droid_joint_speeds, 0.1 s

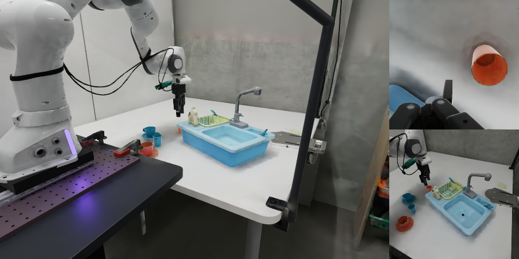R joints 5 53 -2 -89 -2 141 78, 690 33 106, 0 -5 -100, 95 32 -2, 70. Camera -314 -653 454, 81 48 -34, 51 -86 0

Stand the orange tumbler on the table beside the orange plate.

[-0.01, 0.05, 0.01, 0.02, 0.00, 0.03, -0.02, 0.20]
